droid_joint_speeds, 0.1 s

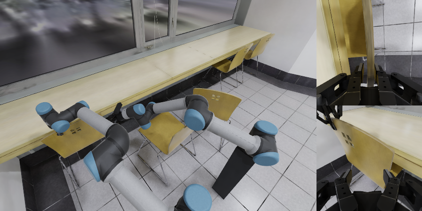R joints -150 -18 48 -180 -78 -7, 772 366 81, 63 61 -48, 69 -72 0, 60. L joints -164 -19 22 -108 -93 110, 881 677 69, 25 2 -97, -97 9 -24, 20. Camera -70 564 941, 58 -46 -68, -62 -78 0

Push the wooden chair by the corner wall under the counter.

[0.01, 0.01, -0.02, 0.01, -0.01, 0.00, 0.30, 0.00, 0.00, 0.00, 0.00, 0.00, 0.00, 0.76]
